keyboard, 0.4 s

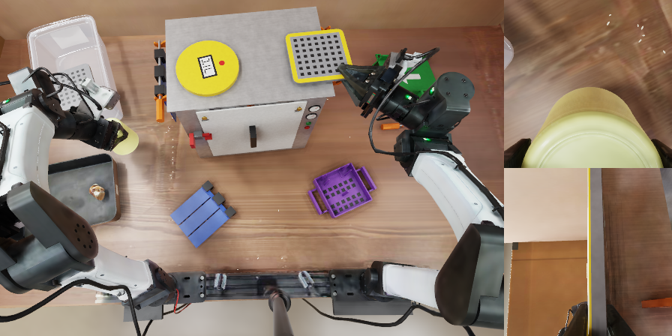R 180 498 355, -79 2 62, 0 100 -3, 7. L -349 656 302, 20 92 34, 91 -5 -41, 62. Camera 783, -1 96 30, 100 1 0

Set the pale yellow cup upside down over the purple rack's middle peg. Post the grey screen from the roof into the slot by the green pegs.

R> d36 r16 w12 k1 e2 x7 L> d22 r26 s30 i1 e2 j1 x41
